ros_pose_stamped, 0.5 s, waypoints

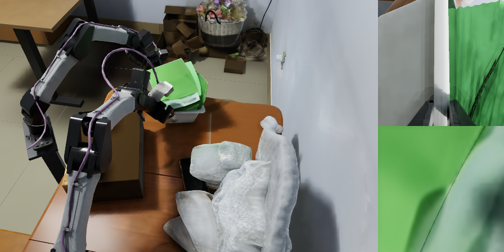R 446 134 103, 63 28 -73, 36 -93 -5, 89. L 539 350 95, 42 -86 -30, 14 -26 95, 10. Camera 166 -622 877, 31 60 -74, 89 -46 0
right_pose: {position: {x: 0.4458, y: 0.1342, z: 0.1034}, orientation: {x: -0.916, y: -0.160, z: -0.357, w: 0.089}}
right_gripper: {position: 0.0893}
left_pose: {position: {x: 0.5386, y: 0.3501, z: 0.0952}, orientation: {x: 0.784, y: 0.186, z: 0.130, w: 0.578}}
left_gripper: {position: 0.0105}

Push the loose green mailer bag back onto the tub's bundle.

right_pose: {position: {x: 0.4812, y: 0.1653, z: 0.1721}, orientation: {x: -0.855, y: -0.207, z: -0.444, w: 0.172}}
right_gripper: {position: 0.0896}
left_pose: {position: {x: 0.5421, y: 0.3465, z: 0.0975}, orientation: {x: 0.786, y: 0.171, z: 0.135, w: 0.578}}
left_gripper: {position: 0.0000}
